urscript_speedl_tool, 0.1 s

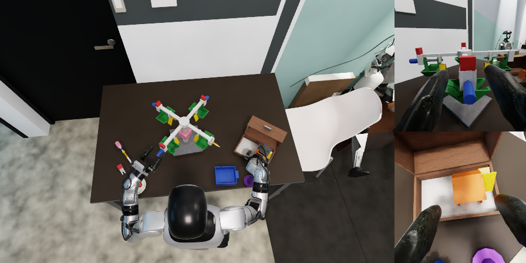R 308 1103 428, 35 74 57, 85 1 -53, 70. L -172 973 395, 58 -16 80, 81 -1 -58, 45. Camera 1198, 1 89 45, 100 -1 0

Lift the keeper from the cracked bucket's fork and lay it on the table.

speedl(in_tool([0.003, -0.004, -0.001, 0.00, 0.00, 0.00]), a=5) # right
rq_move(0) # right
speedl(in_tool([0.000, 0.000, 0.000, 0.00, 0.00, 0.00]), a=5) # left
rq_move(97) # left
